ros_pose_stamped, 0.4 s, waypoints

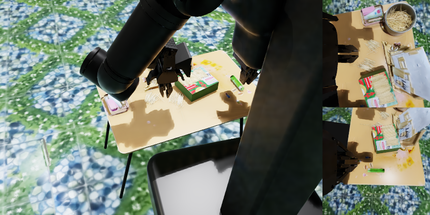R 248 -159 95, 9 18 -98, 2 -98 -17, 14. L 310 143 75, 7 0 -100, -16 -99 -1, 11. Camera -457 447 835, 66 -25 -71, -36 -93 0
right_pose: {position: {x: 0.2480, y: -0.1587, z: 0.0950}, orientation: {x: -0.995, y: -0.005, z: -0.043, w: 0.088}}
right_gripper: {position: 0.0142}
left_pose: {position: {x: 0.3104, y: 0.1429, z: 0.0748}, orientation: {x: -0.996, y: 0.080, z: -0.033, w: 0.004}}
left_gripper: {position: 0.0112}

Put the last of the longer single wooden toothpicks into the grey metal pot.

right_pose: {position: {x: 0.2479, y: -0.1585, z: 0.0952}, orientation: {x: -0.995, y: -0.005, z: -0.043, w: 0.088}}
right_gripper: {position: 0.0132}
left_pose: {position: {x: 0.2490, y: 0.1015, z: 0.0403}, orientation: {x: -0.996, y: 0.087, z: -0.005, w: 0.000}}
left_gripper: {position: 0.0120}
